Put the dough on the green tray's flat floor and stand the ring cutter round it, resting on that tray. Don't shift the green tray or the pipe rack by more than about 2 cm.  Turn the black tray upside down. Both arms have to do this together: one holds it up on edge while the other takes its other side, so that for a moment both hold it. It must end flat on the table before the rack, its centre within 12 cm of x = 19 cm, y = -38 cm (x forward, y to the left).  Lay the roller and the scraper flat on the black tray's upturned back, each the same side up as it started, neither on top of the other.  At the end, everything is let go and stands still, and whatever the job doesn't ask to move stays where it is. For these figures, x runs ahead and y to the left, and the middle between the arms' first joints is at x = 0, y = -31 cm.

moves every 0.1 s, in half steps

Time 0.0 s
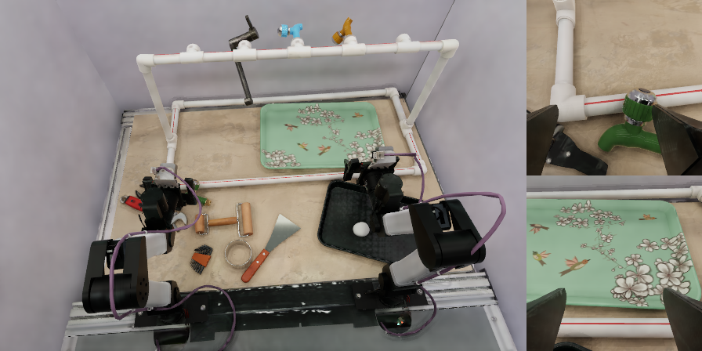C559 R573712393491507599600503509091 L427721376500529596600503499090

R501502480490500499485 L519492481496496500500
R503502462480498497485 L537486463492492497500
R502502442472498496490 L554476442488488497500
R503502434466498496500 L553474432486482495500
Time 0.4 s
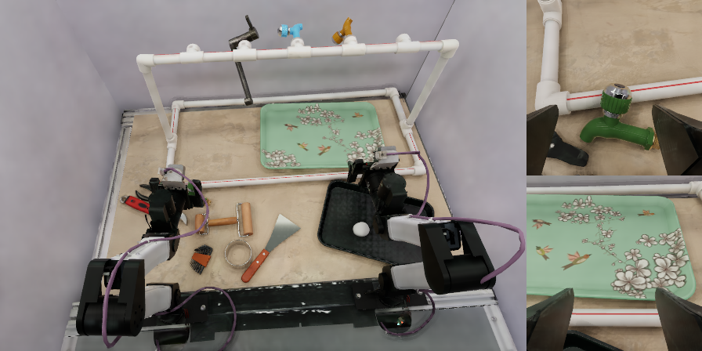C559 R574709388491511599600503509076 L435716371502529596600503497090

R503526432458498493500 L539490431480476495500
R505548430450498492500 L533510426472472496500
R503550430448496492500 L529516426468470496500
R501536432452496493500 L529504430472468498500
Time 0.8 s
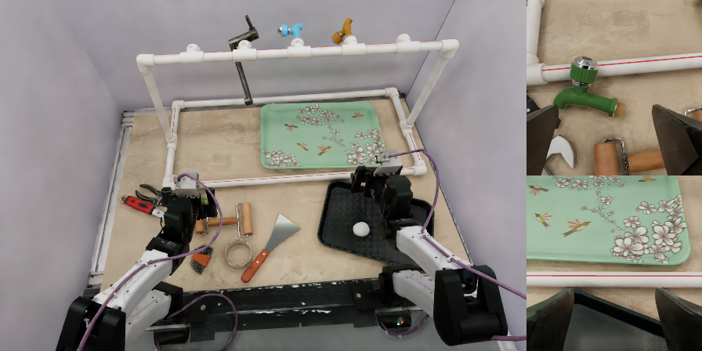C559 R575712379491527596600503509076 L444715362499537593600502501090

R501524432457496491500 L529490432478466496500
R501524430457496491500 L529490432480464497500
R501528430457494491500 L525494432480464499500
R501530426456494493500 L523500431482462499500
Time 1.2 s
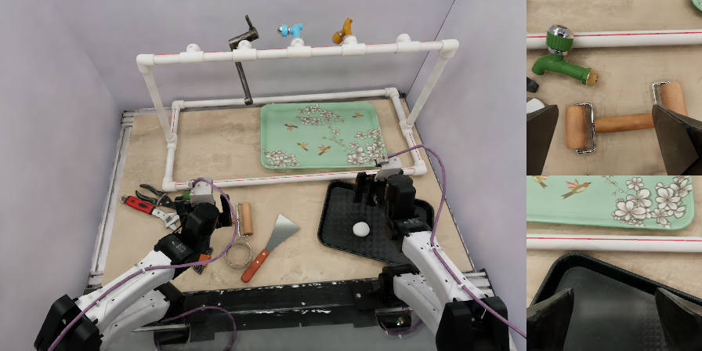C559 R575714369491546588600502510076 L456713351493547588600501508090

R503530426458496493500 L523504431484462499500
R503526426460496493500 L521510431484462501500
R501526426460496493500 L521512431486462501500
R501528426460494493500 L521512433488462499500
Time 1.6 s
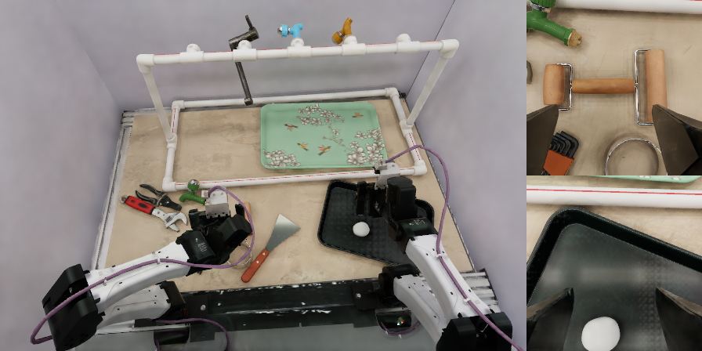C559 R576719359491562578599501511076 L466716340486556581599502516090

R501526428462494493500 L519514435492464499500
R503528428464496493500 L517514437492464499500
R503522434468496494500 L514510445496466500500
R502518442472496494500 L511506455498470500500
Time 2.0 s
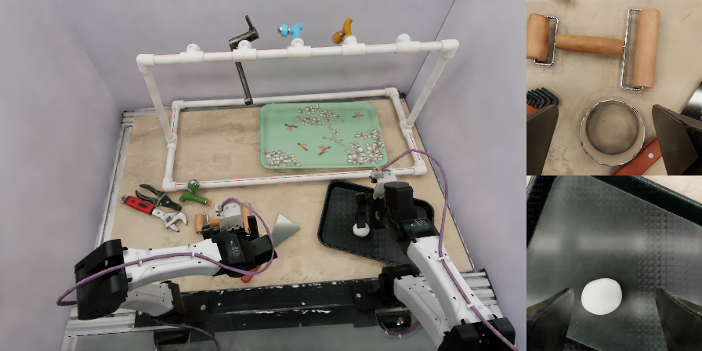C559 R576724350491574567599501512076 L473720331478562575597503525090

R501510452476496494500 L507502462500474500500
R500502468484496497500 L496494478502480500500
R500498476488498497500 L495494482500484502500
R501496480490498497500 L497494482498488502500
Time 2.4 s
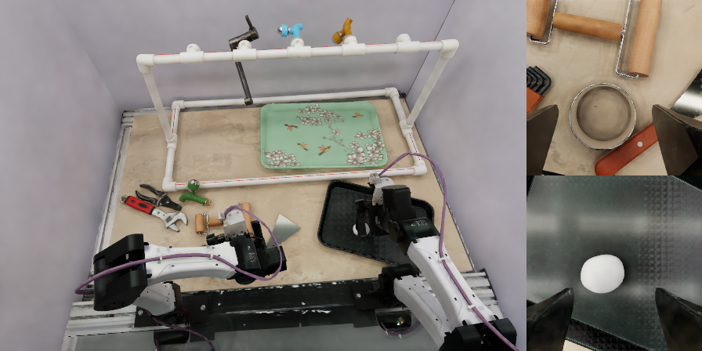C559 R576727343492581558599501514076 L476721326473563573594501534090

R499494482492498497500 L501498480496490504500
R499494484494498498500 L501498480496492504500
R499492486494498498500 L499498482496492506500
R501492488 L499496484496492506500
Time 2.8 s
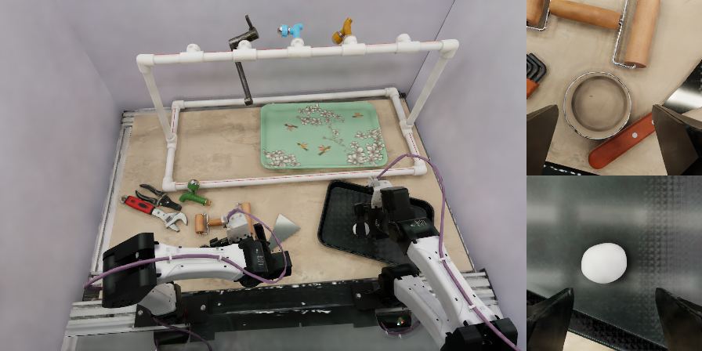C559 R576728340492584554599501515076 L478722324472565571593501536090

R503494488494500498500 L499496484496494506500
R501492490 L497496484498494506500
R500492494 L493494487498496506500
R500488498 L491494491497496508500
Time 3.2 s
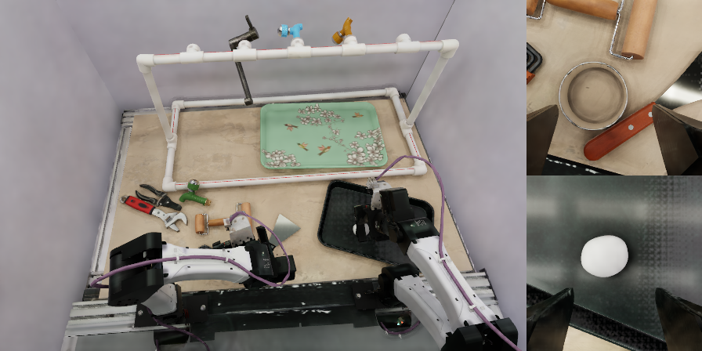C559 R576729338492585551599500515076 L480723322471566570593500538090

R502488500 L488492497499496508500
R502488500 L486490497499496508500
R502488500 L486490497499498508500
R502488502 L486490497499498508500
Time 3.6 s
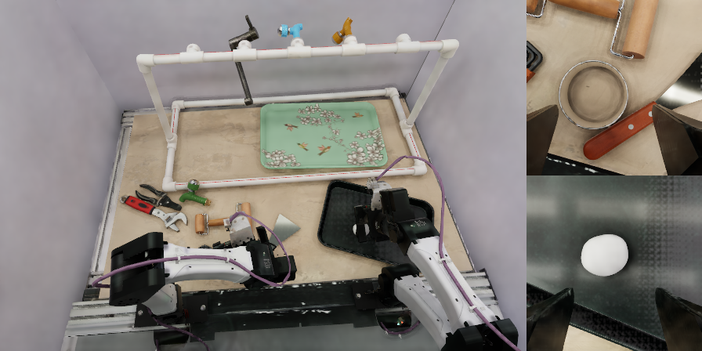C559 R576729338492585551599500515076 L480723322471566569592501538090

R502488502 L486490499499498508500
R502488502 L486490499499498508500
R502488502 L486490499499498508500
R502488502 L486490497499498508500
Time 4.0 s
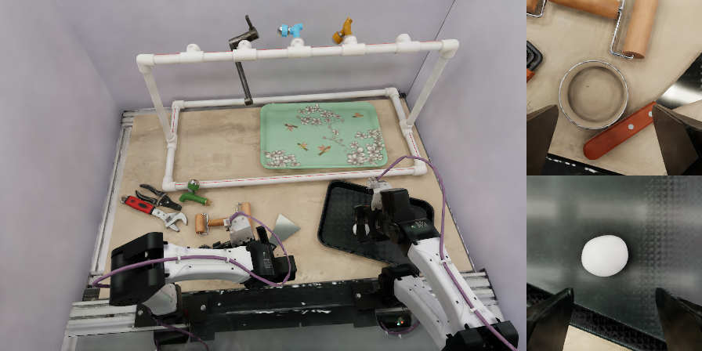C559 R576729338491585552599500515076 L480723322471566569592501539090

R502488502 L486490499499498508500
R502488502 L488492499499498508500
R502488502 L488494499500500506500
R502488502 L490494499500500506500
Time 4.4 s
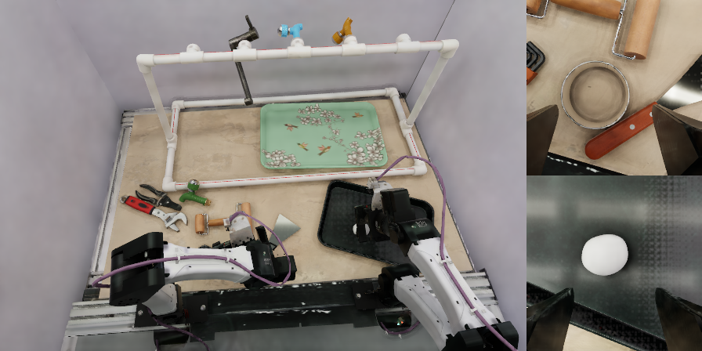C559 R576728338491585552599500515076 L480723322470566569592501539090

R502490504 L490494499
R502496502 L490494499500500506500
L490494499
L490494499
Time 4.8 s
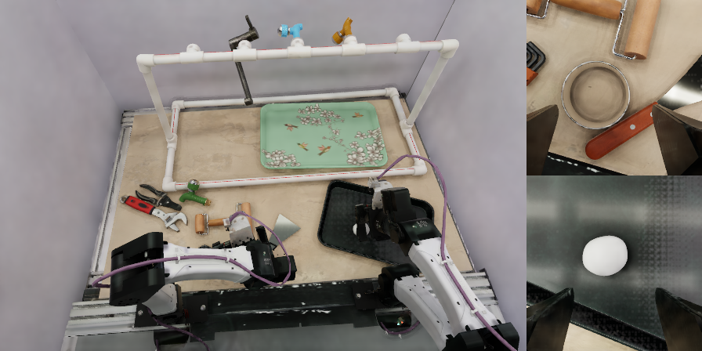C559 R576727339491584553599500515076 L479723322470566569592502539090

L490494499
L494494500
L496496500
L498496500
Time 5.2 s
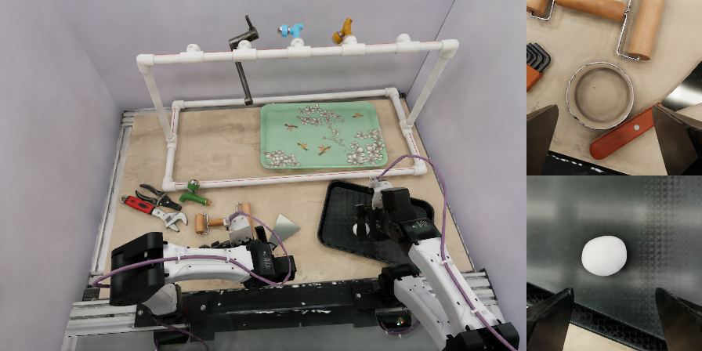C559 R576727339492584553599500515076 L479722321469565569592503539090

hold
hold
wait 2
R485522509 L494516500
R475544518 L488532499
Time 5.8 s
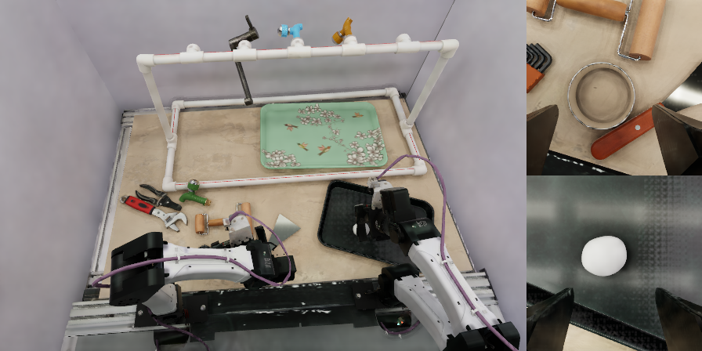C559 R575728339492584553599500516076 L478722321468565569592504539090

R474546520 L488534499
R486556525 L488548501
R496548530502506502500 L494550506
R496546534504506502500 L493554508
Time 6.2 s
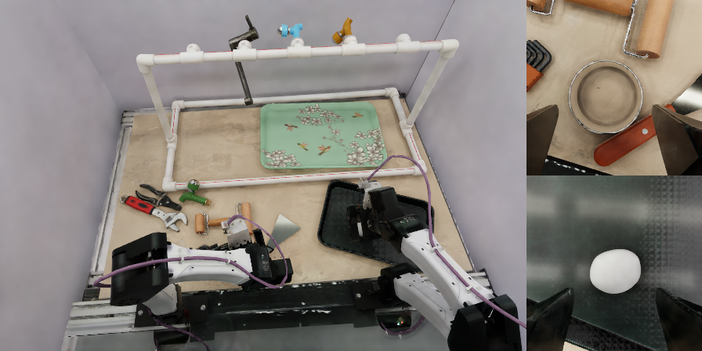C559 R572734342492586551599500517076 L477727321468565569592504539090

R496544530504504502500 L495552508
R497532520506502502500 L497536508
R499520514506502502500 L495530512
R501508510508502503500 L493528514
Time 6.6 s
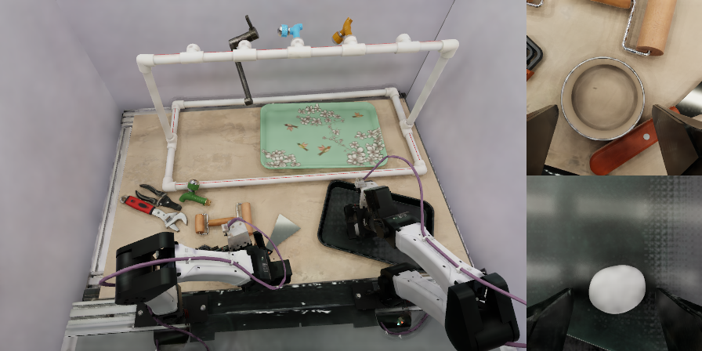C559 R572739344492586550599500516076 L477731322469566569592502539090

R502508504 L489530515
R504510500 L489530515
R504512496 L489528513
R504512496 L489528513
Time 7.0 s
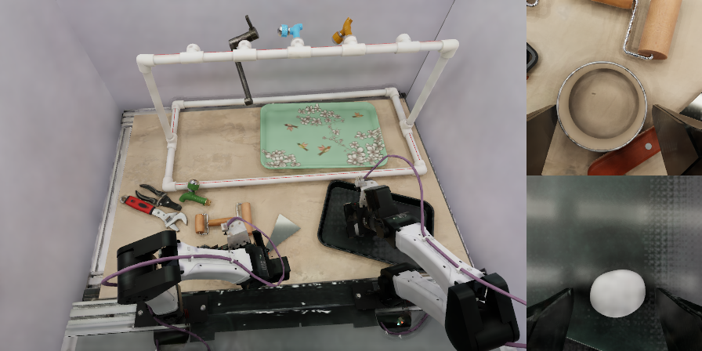C559 R571738345492585551599500516076 L476734323469566568592502539090

R504514496 L489524511
R504514494 L489520509
R504514494 L491514507
R504514494 L489512507
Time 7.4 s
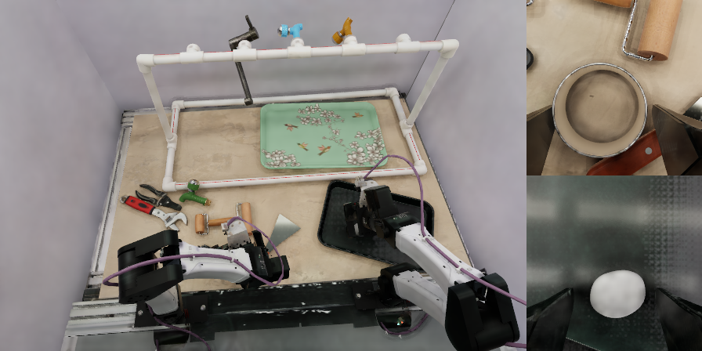C559 R571738345492585551599500516076 L477735324470566568592502539090

R504514494 L487512507
R504512494 L488512505
R504514494 L488510505
R504514494 L488510505
R504514494 L488510505
R504514494 L488510505
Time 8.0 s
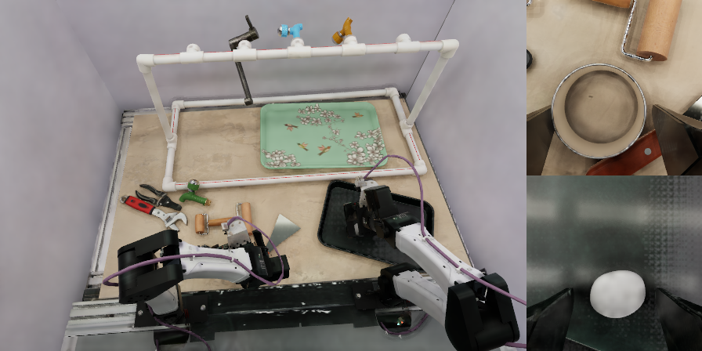C559 R571738345492585552599500516076 L477736324470566568592502539090

R504514494 L488510505
R504510494 L488510505
R504504500 L488510505
L492506503
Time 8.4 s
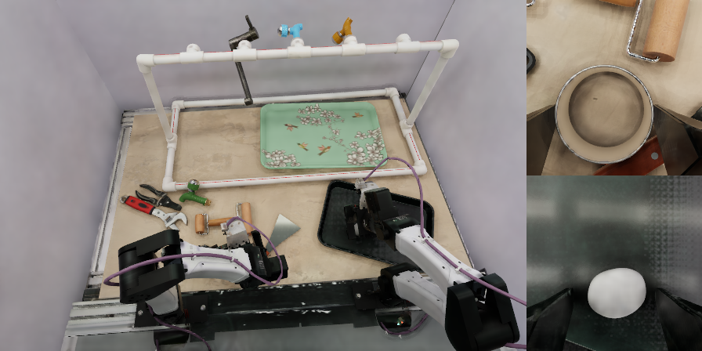C559 R572740344492585551599500516076 L475737324469566568592504539090

L498500504
L500498504
L500498504
L500498504
L500498504
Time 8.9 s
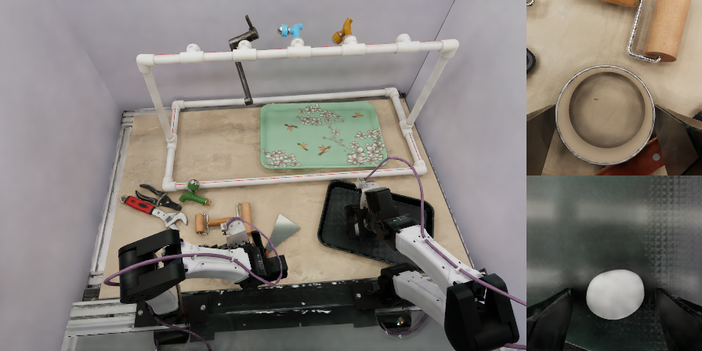C559 R572740344492585552599500515076 L475737324469566568592504539090

L500498504
L500498504
hold
hold
hold
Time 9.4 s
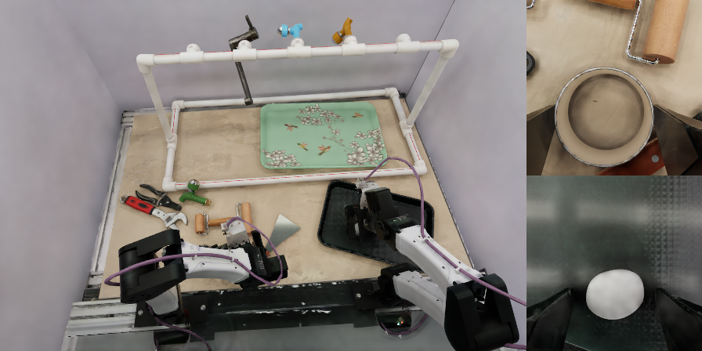C559 R572740344492585552599500515076 L475737324469565569592503538090

hold
hold
R498500498498500500494 L498500500500500500494
R498500498498500500494 L498500500500500500494
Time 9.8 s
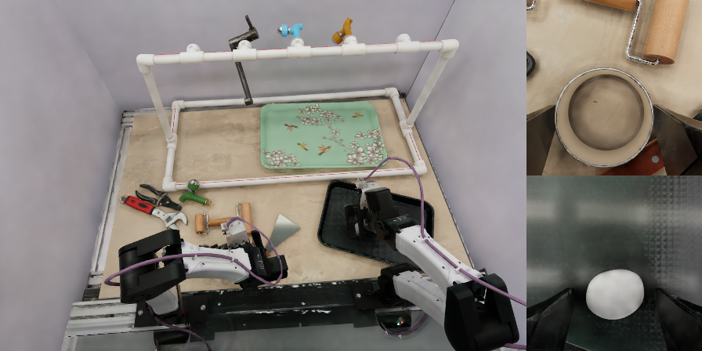C559 R572740344492585552599500515073 L475737324469565569592504538087

R498500498498500500488 L500500500500500500488
R498500500498500500488 L502498500500500500488
R498500498498500500488 L500498500500498500488
R498500500500500500488 L502498498500498500488
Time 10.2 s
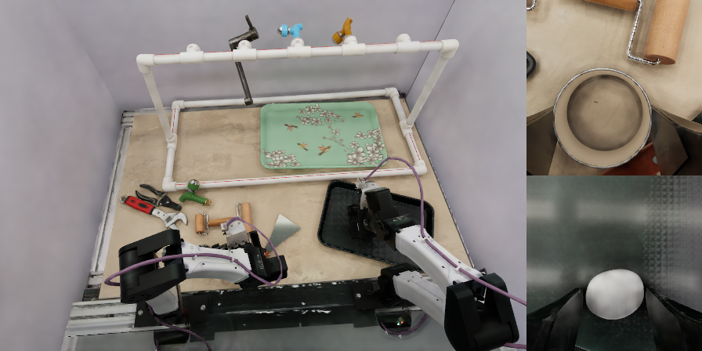C559 R572740344492585552599500515057 L475737324469565569592504538080

R498498500500500500488 L500498500500500500494
R498498500500500500488 L500498498500498500494
R498498500500500500488 L502498498500498500494
R500498500500500500488 L502500498500498500504
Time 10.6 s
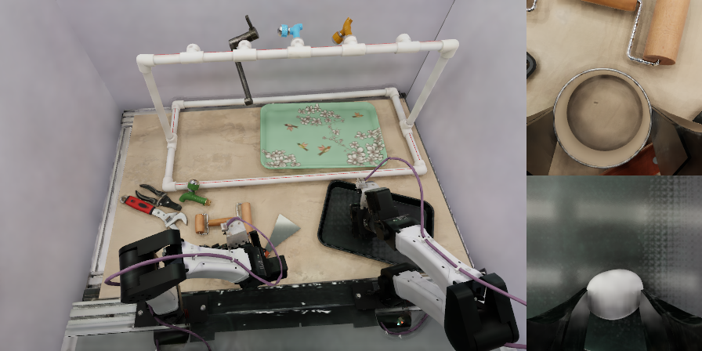C559 R572740344492585552599500515043 L475737325469565569592504538080

R500498500500500500488
R500498500500500500488
R498498500500500500494 L502500496
R498498500500500500494 L502500496
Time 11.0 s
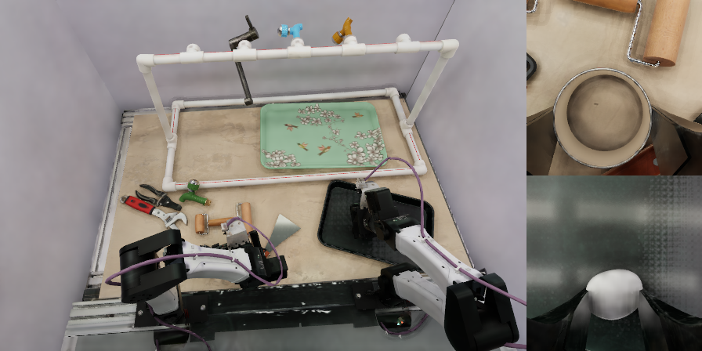C559 R572740344492585552599500515042 L475737325468564570592504538080

R500470500500500500494 L502500496
R500440500500500500504 L502500496
R500438500 L502500496
R484414521 L502468496
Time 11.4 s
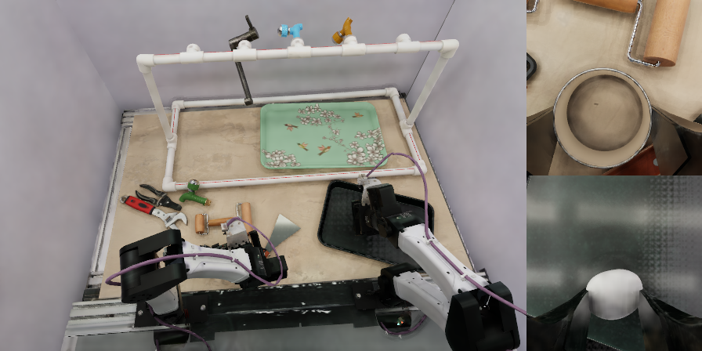C559 R572734345492585553599500515042 L475737325468564570592504538080

R476406532498496500500 L502436496
R460424549494494500500 L504414500498502498500
R451448565496492498500 L508400505498504494500
R449484565494492498500 L502402506498506496500
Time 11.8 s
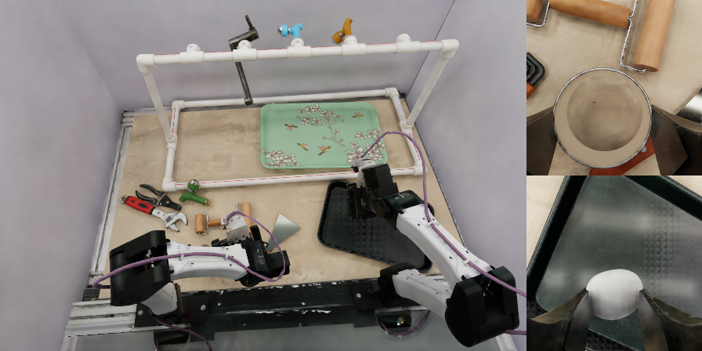C559 R566724353489586551598501520042 L476727325469564570592502538080

R465494546498496498500 L496428506496506500500
R462482561506496500500 L495450518496514504500
R452470579512496503500 L496464528496522504500
R441472596512492503500 L505466538498528502500
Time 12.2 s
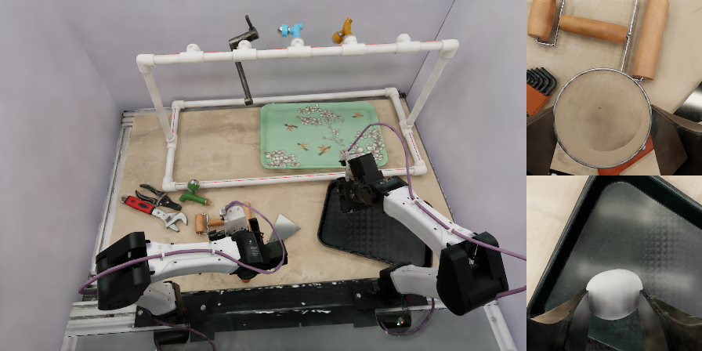C559 R560725360489588546597500523042 L475720328471565570594505534080

R452478579510494503500 L514472533498526498500
R455480575510494503500 L518484533500530498500
R450478577510494503500 L520494535498532498500
R437478590510490503500 L521496544498534496500
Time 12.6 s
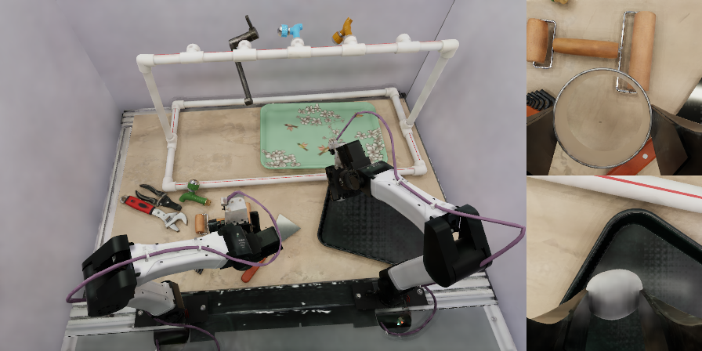C559 R555725368488588546597500525042 L475718333476565573596508525080

R449480575510492503500 L526492536499528492500
R451482573510492503500 L533488538501532490500
R449480573508490501500 L535490539501536490500
R438480586508488501500 L535490545501538488500
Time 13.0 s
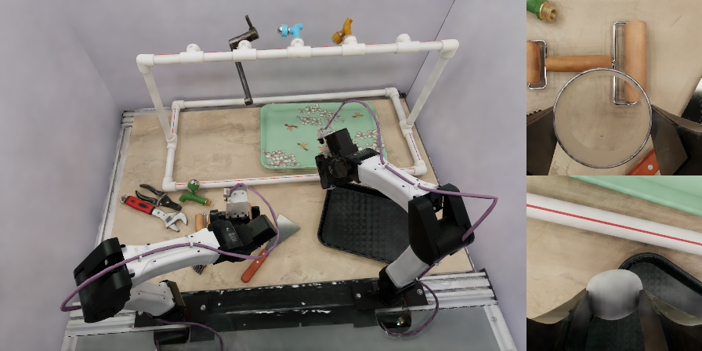C559 R547725380485587547596501528042 L475719339484566573599510513080

R447484568506488500500 L533486538503532488500
R451486563506488500500 L541482541503534486500
R451486563504486500500 L543482543503536486500
R440484578504484500500 L541484549503538486500
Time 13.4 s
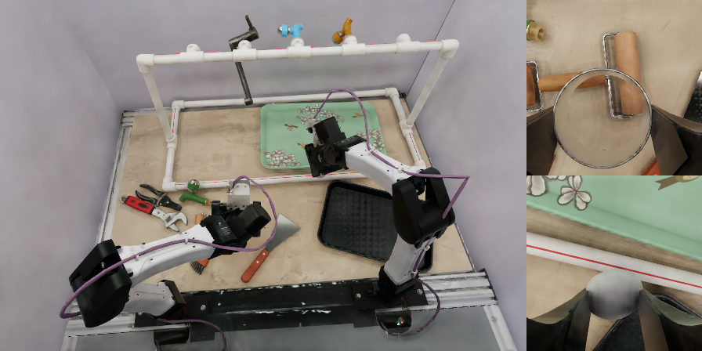C559 R540724391484586548595500532042 L475720344492568573599510502080

R450486559502486500500 L537482541505532486500
R450490551500486500500 L541480541507536484500
R450492551500486498500 L545480543507538484500
R441488568500484500500 L542480551507540484500
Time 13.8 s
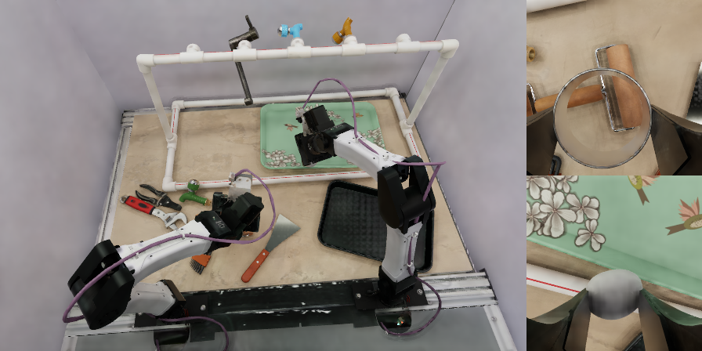C559 R533724401481586548594500535042 L476720349500569572599509491080

R450492551500486500500 L541478543507534484500
R453496547498484498500 L545480543507536486500
R453496545498484498500 L547478545507538486500
R441494564500484498500 L548476556509542485500
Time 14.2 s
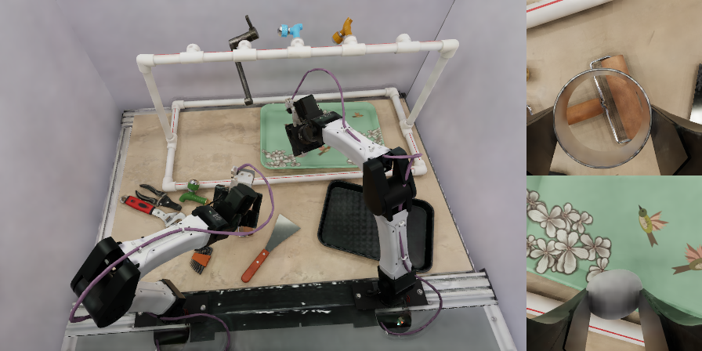C559 R526724411479585548592500539042 L477722353508572569597509480080

R453496547500486498500 L547468549511534483500
R461520535496486498500 L552458556513538481500
R470536526494488498500 L558452558515538481500
R468540532496490498500 L556450564517538481500
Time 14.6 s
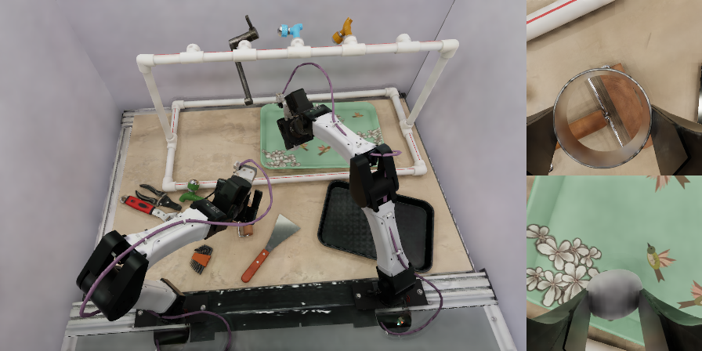C559 R521727418478585547591500542042 L477724357515574566595508470080

R470540530498490498500 L554448562517536481500
R477534518500492498500 L552448554517534481500
R479522513502492500500 L550446552518530479500
R481512513504492500500 L549446548520528479500
